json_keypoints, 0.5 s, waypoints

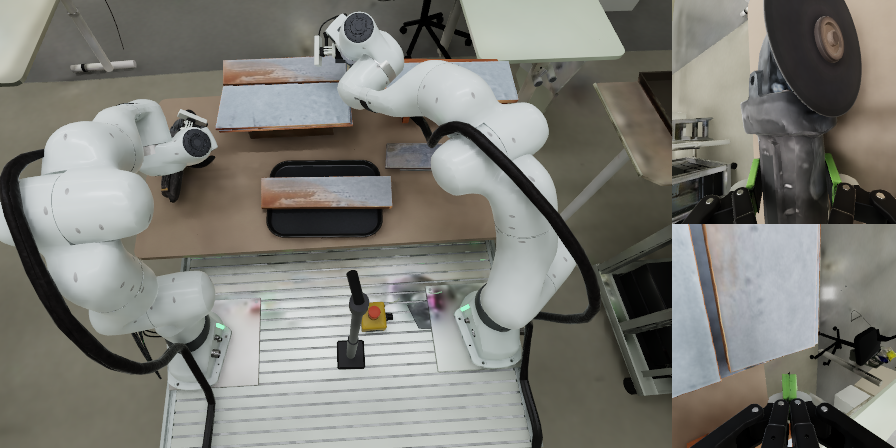R 744 -82 159, 57 -3 -82, 82 -4 57, 1. L 512 497 43, 44 49 -76, -2 -84 -55, 61. Camera -229 18 1069, 42 -1 -91, -6 -100 -2
{"right": {"points": [675.8, -79.0, 257.9, 735.8, -82.0, 153.5, 752.9, -82.8, 165.5]}, "left": {"points": [459.2, 438.4, 133.4, 511.4, 462.7, 20.6, 512.7, 530.7, 65.0]}}

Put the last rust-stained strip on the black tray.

{"right": {"points": [676.0, -79.1, 257.8, 736.2, -82.1, 153.5, 753.0, -82.9, 165.3]}, "left": {"points": [458.5, 439.1, 134.6, 511.2, 481.6, 33.5, 511.7, 515.6, 56.3]}}
